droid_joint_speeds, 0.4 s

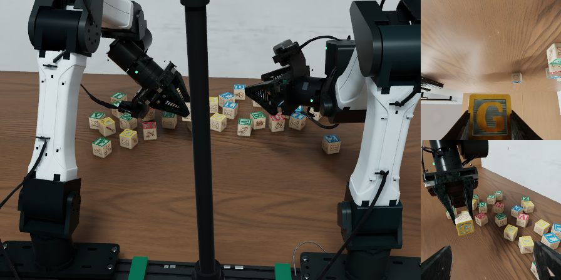R joints 6 90 30 45 -55 -11, 348 -78 196, 49 86 -16, 87 -49 0, 67. L joints -9 119 91 -63 48 -87, 366 72 127, -14 -74 -66, 99 -17 -2, 30. Camera -615 -44 695, 83 5 -55, 7 -100 0

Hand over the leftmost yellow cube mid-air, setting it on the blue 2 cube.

[0.09, 0.30, 0.34, -0.13, -0.31, -0.10, 0.29, -0.03, 0.02, -0.16, 0.20, 0.53, -0.07, 0.80]
